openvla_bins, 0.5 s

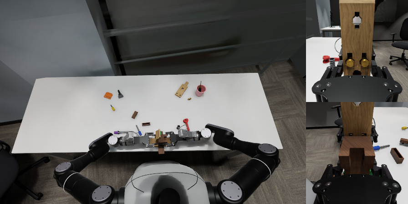R 72 236 1074, -96 17 22, -5 -90 43, 48. L 15 233 1061, 100 -5 0, 5 90 -43, 48. Camera 1159, -2 -43 -90

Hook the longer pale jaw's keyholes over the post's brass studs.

128 128 128 128 128 128 19 128 131 134 128 128 128 20
